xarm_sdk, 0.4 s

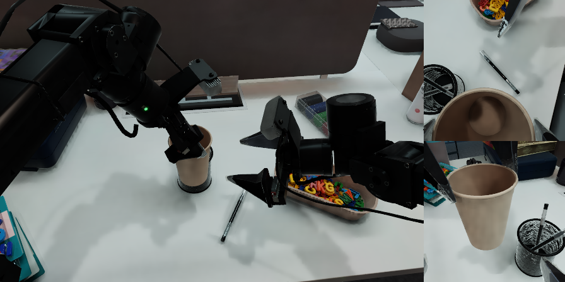R 334 -49 213, 38 88 -30, 92 -40 -1, 88. L 367 31 243, 15 -55 -82, -95 -30 3, 75. Camera -23 48 607, 72 -10 -69, -13 -99 0
right.set_servo_cartesian([333.6, -49.1, 212.9, -178.1, -72.4, 64.8])
right.set_gripper_position(850)
left.set_servo_cartesian([366.7, 31.2, 242.6, 178.2, -34.5, -71.6])
left.set_gripper_position(723)

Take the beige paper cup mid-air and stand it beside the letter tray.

right.set_servo_cartesian([335.4, -39.6, 208.5, -178.7, -72.7, 65.5])
left.set_servo_cartesian([366.5, 30.3, 244.6, 178.1, -35.0, -71.6])
left.set_gripper_position(697)
